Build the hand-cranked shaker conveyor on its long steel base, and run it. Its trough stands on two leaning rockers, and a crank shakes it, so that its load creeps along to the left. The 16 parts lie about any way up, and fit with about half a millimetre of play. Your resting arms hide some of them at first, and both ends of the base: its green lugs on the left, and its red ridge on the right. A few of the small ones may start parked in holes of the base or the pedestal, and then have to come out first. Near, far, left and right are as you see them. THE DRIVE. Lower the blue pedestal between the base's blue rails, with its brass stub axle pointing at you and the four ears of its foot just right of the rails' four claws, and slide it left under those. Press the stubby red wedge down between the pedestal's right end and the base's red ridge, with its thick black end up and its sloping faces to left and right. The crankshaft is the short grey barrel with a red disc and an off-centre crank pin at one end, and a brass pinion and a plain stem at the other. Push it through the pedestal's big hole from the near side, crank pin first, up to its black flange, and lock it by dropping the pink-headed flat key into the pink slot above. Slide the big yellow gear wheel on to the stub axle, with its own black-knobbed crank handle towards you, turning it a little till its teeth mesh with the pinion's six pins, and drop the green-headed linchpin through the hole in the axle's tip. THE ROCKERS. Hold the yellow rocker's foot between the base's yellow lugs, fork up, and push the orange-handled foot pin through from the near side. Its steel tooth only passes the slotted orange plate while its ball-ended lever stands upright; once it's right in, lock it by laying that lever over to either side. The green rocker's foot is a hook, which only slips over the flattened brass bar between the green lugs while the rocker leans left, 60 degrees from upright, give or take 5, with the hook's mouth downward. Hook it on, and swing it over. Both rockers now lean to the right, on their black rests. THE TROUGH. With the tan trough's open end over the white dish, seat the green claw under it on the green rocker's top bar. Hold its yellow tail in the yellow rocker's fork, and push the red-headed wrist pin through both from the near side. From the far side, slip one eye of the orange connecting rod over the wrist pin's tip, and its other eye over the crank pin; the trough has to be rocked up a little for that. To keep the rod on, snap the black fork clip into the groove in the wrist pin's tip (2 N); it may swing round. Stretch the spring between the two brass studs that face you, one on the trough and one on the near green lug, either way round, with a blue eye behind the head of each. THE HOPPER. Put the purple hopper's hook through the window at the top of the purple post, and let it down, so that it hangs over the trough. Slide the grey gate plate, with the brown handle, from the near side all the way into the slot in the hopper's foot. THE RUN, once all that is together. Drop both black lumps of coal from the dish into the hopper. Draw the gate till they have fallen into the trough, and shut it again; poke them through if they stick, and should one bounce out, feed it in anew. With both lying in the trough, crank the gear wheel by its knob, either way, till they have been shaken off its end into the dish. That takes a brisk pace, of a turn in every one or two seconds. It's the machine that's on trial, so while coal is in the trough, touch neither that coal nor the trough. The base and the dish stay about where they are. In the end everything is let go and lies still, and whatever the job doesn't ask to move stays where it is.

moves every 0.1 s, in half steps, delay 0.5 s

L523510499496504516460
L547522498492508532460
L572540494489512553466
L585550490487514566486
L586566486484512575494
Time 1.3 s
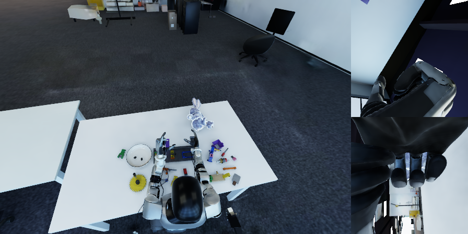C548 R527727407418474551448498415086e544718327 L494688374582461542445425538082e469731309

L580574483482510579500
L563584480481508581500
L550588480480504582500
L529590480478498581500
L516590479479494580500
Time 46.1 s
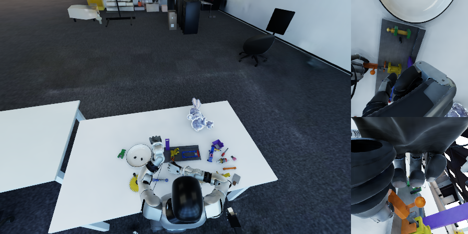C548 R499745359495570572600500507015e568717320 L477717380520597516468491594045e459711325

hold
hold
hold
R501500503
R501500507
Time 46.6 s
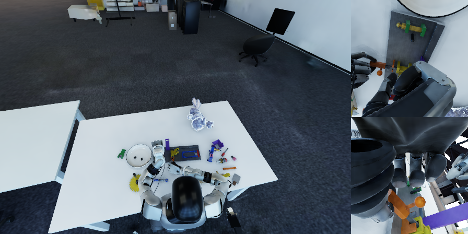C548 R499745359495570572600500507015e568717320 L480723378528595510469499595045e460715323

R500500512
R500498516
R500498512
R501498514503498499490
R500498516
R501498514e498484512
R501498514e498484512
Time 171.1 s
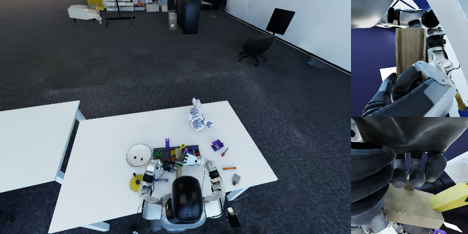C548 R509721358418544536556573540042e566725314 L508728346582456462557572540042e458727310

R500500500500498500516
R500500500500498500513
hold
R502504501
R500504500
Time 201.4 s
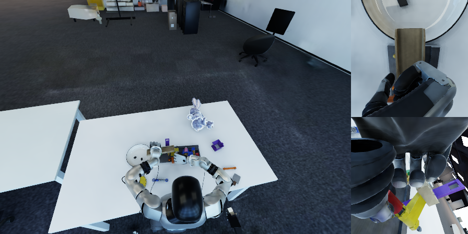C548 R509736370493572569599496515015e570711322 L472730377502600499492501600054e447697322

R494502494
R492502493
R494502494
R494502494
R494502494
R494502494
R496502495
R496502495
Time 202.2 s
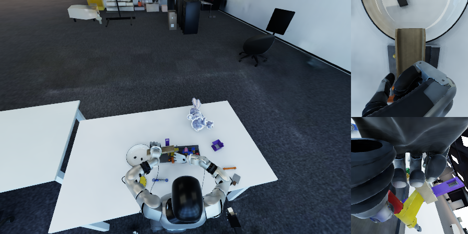C548 R508736372493572569599495515015e569711323 L472730377502600499492501600054e447697322

R496502495
R496502495
R496502495
R497502496
R496502498
R496502498
hold
R500500500
hold
hold
hold
R500500500500500500516
R500500500500500500516
R498500499500500500512
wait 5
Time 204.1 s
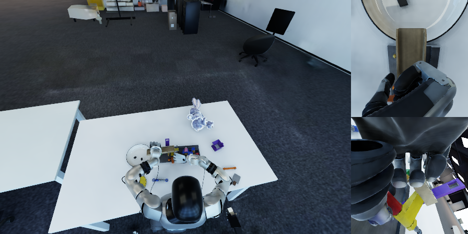C548 R508736371492572569599496516023e569711323 L472730377502600499492501600054e447697322

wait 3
R502488496 L500488500
R503476490 L500474500
R502462483 L501460498
R500454479 L501454498
R510456490496510507505 L502448496
R523462499495518513505 L501442498
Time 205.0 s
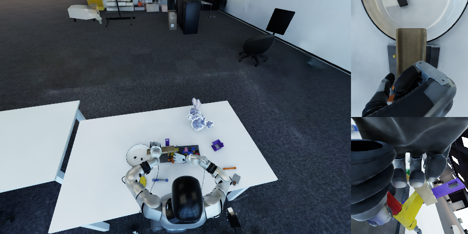C548 R508736372493572569599495515023e569710323 L472730377502600499492501600054e447696322

R550464514491536520500 L504446497
R570464523488550525500 L502454496
R597468526485562531500 L499474497
R614472524483570532500 L498486499
R632482518482574529500 L500496500
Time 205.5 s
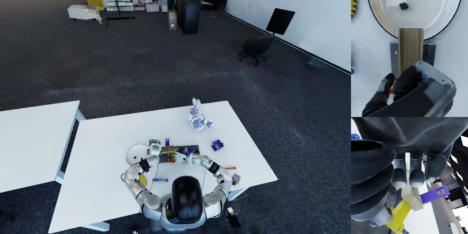C548 R510727370495572569599497510026e573708321 L471720377502600500491501600054e446692322

R637488509482574529500 L499496502
R642502496482572524500 L499496502
R639508488480570523500e528502438
R637516475479566521500e523502437
R635520470480566519500
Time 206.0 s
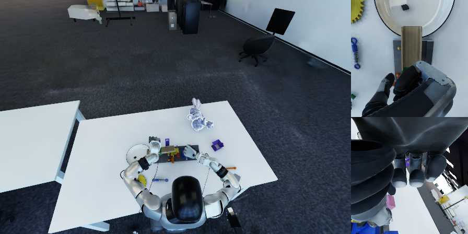C548 R532723374512580559592513464026e580708312 L472714377502600499492501600054e446688322

R637526459482564515500
R631532453483564514500
R622538449484558512500
R613538448487554511500
R594538454489544508500
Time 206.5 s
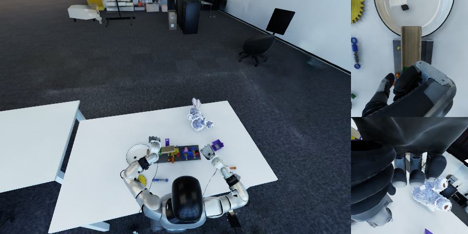C548 R563728370525591533560513421026e587708298 L472714377502600499492501600054e446688322

R577532460493536505500
R554528468494526503500
R544528470495522502500
R528518481497512501500
R517510489498506499500
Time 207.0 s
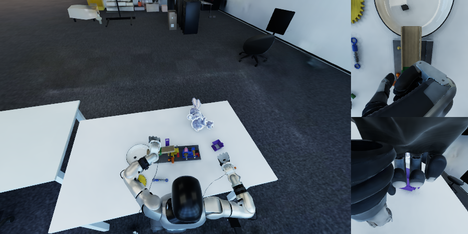C548 R588739358526596509521503402026e589707286 L472714377502600499492501600054e446688322

R510504494
R506504494
R506504494
R506504494
R505504496
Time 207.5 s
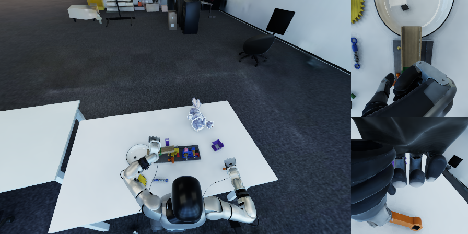C548 R595743354524597503509501400026e589707282 L472714377502600499492501600054e446688322

R504502497
hold
hold
hold
hold
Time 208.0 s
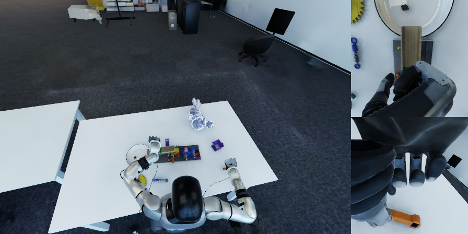C548 R596743353524597503508501400026e589707282 L472714377502600499492501600054e446688322

R504506500
R506510501
R508514502497500501500
R506518501
R504520500
R503522499
R500522500
R500520500
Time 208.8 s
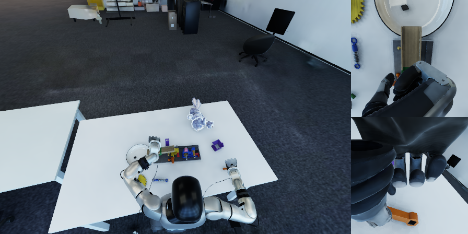C548 R597744353525597502508500400026e589707282 L472714377502600499492501600055e446688322

R500520500
R500516500
R498512499
R497506501
R496504500
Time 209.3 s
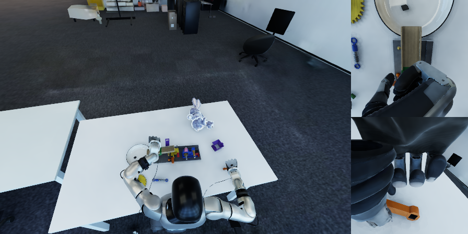C548 R598748353525597502508500400026e589708283 L472714377502600499492501600055e446688322

R496504500
R496504500
R496504500
hold
hold
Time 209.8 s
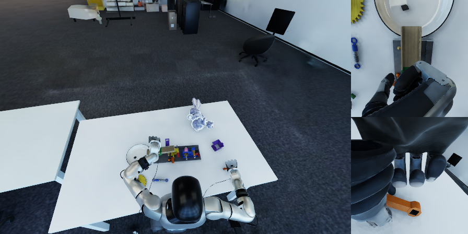C548 R599749353525597501508499400026e589709283 L472714377502600499492501600055e446688322

R497502501498500499487
R498502499498500499487
R498502499498500499493
R502500501
R503500499500502500486
R503500499500502500486
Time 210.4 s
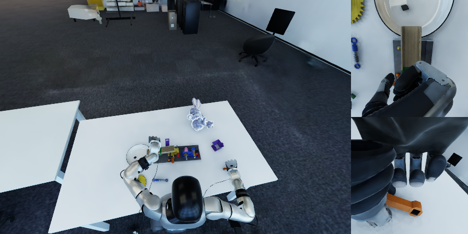C548 R598750353525597501508499400021e588709283 L472714377502600499492501600055e446688322

R503500499500502500494
R502500501500500500494
R502500501500500500494
R502488501
R500474500
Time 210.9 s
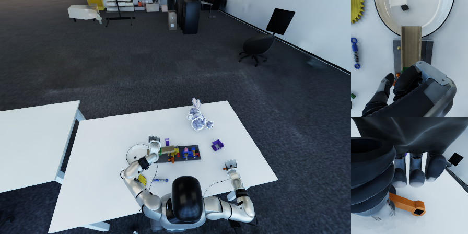C548 R598750353525597501508499400009e588710283 L472714377502600499492501600055e446688322

R497454501
R496440503
R495454504
R495474504
R496492503
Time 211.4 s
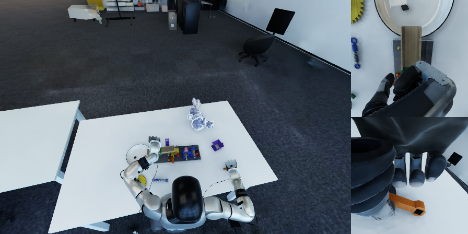C548 R599749353526597500507498400009e589709283 L472714377502600499492501600055e446688322

R497494501
R497496501
R499496502
hold
hold
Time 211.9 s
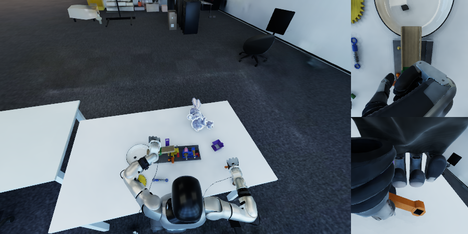C548 R599742353525597500507498400009e590705283 L472714377502600499492501600055e446688322

hold
hold
R490504490493512505494 L502498505510510508469
R479508477483524511494 L502494513520518513469
R463508498485538528494 L511488517535534524485
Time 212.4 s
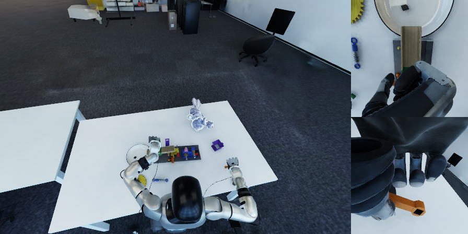C548 R598742353525597500508498400009e590705283 L472714377502600499492501600055e446688322

R456508522488546542494 L522484519544544529500
R440506563498540554494 L536482513549554532500
R429508584499532559495 L547482505551558532500
R413506596500516555495 L560486494552564531500
R406504592496506544495 L570488486550566530500
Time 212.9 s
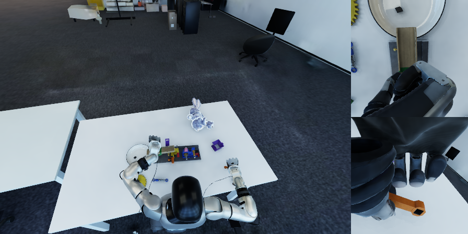C548 R596741352519598492497493400009e589707287 L472713379496599509500491600026e445689321

R396496584496496532495 L579498473547570526500
R389490581497490526495 L585506462545572522500
R382482574497486519495 L587524450542574519500
R379478570498484512495 L588536444539576517500
R373474560499482502495 L581558444533570511500
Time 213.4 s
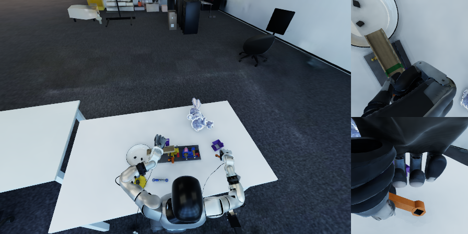C548 R579738372477597497480492402009e581713305 L481709380488586549545461580026e441691317

R370474554500480496495 L574576449526564507500
R363476545503478486495 L551584466516546504500
R359480541504478480495 L533584477510532503500
R371498527508482468495 L518572487504518500500
R385514519511486463495 L511562492502510501500
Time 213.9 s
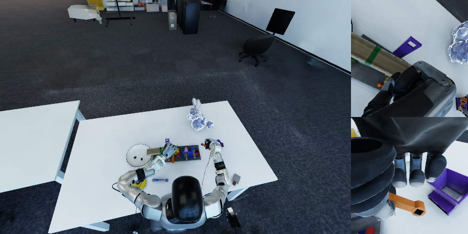C548 R550731391461592494492490401009e565710324 L500715370516565574583450526026e440698315

R414532507513490459495 L504534497
R435540503514494462495 L502518496
R460542498516496468495 L501508494
R470536497514496474495 L503506495
R484514500512496482495 L504506493
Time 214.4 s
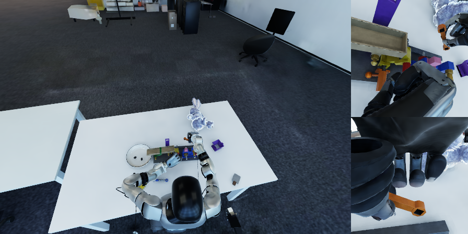C548 R524729397472596492504493400009e548705333 L506729367529560574586450507026e443705315

R486500501509494487495 L504506493
R489490503508494490495 L503504495
R487488502507494492495 L502500496
R487488502507494492495 L502500496
R486486504508494493495
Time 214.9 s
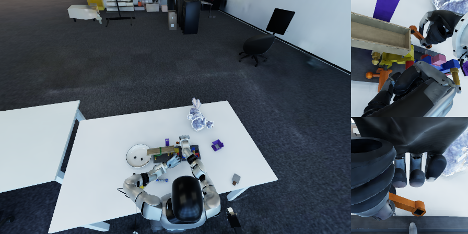C548 R515740396489599496504497400009e537706332 L506731367529560574587451506026e443707315

R487488502506494497495
R492490502504496497495
R495492502
hold
hold
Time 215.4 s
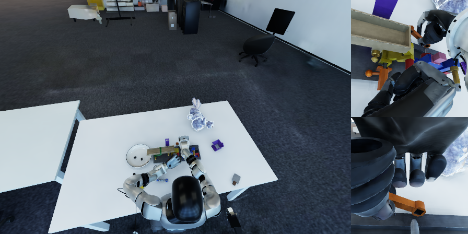C548 R515740396492600498505498400009e536706332 L506732366529561574586450506026e443707315

hold
L502504505
L504506509
L504510514
L503510515502498501500
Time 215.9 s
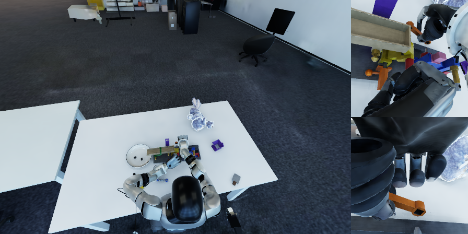C548 R514738397493600500507501400009e536706332 L507732366530561574586450506026e444707315

L502508513
L502506513
L502506513
L506508515
L503506511
L502508513
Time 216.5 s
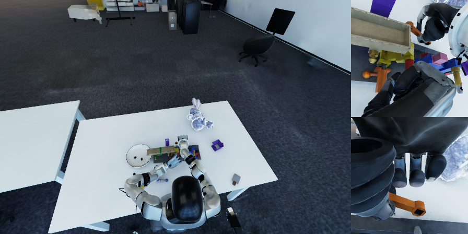C548 R514738397493600500507500400009e536706332 L508733368530560574586450507026e445709316

L502508513
L502506513
L502502508
L502500505
hold
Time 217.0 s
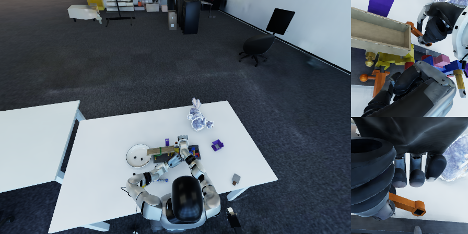C548 R514738397493600500507500400009e536706332 L508735370529560574586450506026e447710317

hold
hold
hold
L500500500500500500494
L500500500500500500494
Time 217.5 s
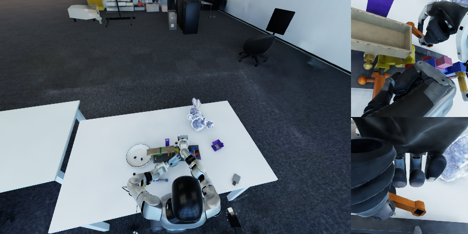C548 R514738397493600500507500400009e536706332 L508736371529560575586450507026e448710318

hold
hold
L500500500500500500481
L500500500500500500481
L500500500500500500488
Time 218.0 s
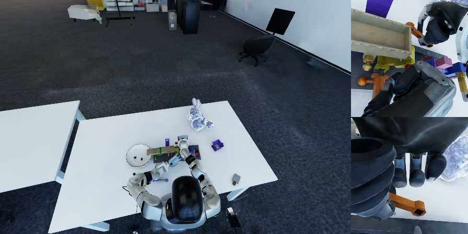C548 R514738397493600500507500400009e536706332 L508736371529560574586450506021e448710318

L500500500500500500488
L500500500500500500488
hold
hold
hold
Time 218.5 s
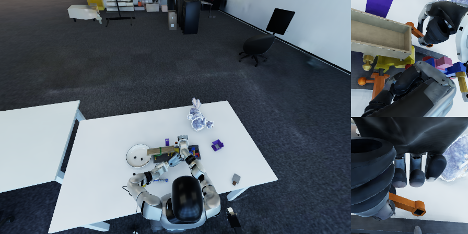C548 R514738397493600500507500400009e536706332 L509736371529560574586450506016e448710318

hold
L497496501498500499490
L493494501496500500490
L490492501
L488490500
L490492501
L495494502
L496498503
L496498503
L496498503
L496498503
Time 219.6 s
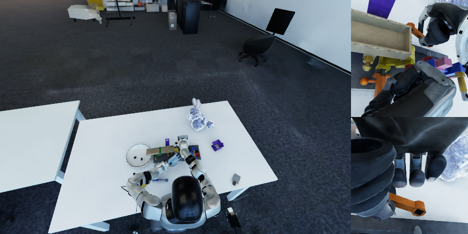C548 R514738397493600500507500400009e536706332 L507735371530562573586450507016e447709318

L496498503
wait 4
R498502495501500503495
R497502489500500504495
R498502487
R503500495
R505500498
R506502501
R506502501
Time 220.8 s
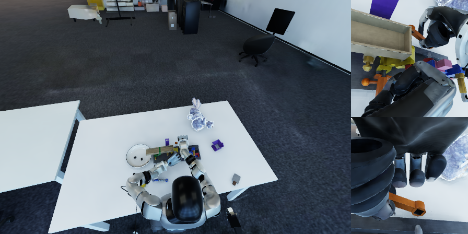C548 R513739395491600499507500400009e536707332 L507734371529562573586450507016e447709317

R504502500
R504502500
hold
hold
hold
R500500496501498503495
